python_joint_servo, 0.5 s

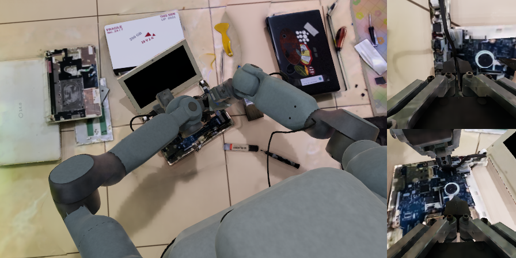R joints -47 71 -8 53 -8 14 -53, 378 1 23, 5 77 -63, 100 -5 2, 0. L joints 15 -76 72 -70 -131 7 -71, 368 66 25, 9 24 -97, 11 -97 -23, 4. Camera 138 70 1356, 15 -7 -99, -44 -90 0
right.servo_j([-0.827, 1.244, -0.146, 0.922, -0.144, 0.246, -0.919])
right.gripper.move(0.000)
left.servo_j([0.255, -1.332, 1.262, -1.229, -2.284, 0.131, -1.238])
left.gripper.move(0.004)

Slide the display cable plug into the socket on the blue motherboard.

right.servo_j([-0.830, 1.235, -0.153, 0.910, -0.158, 0.233, -0.913])
left.servo_j([0.234, -1.312, 1.294, -1.251, -2.305, 0.116, -1.226])
left.gripper.move(0.000)
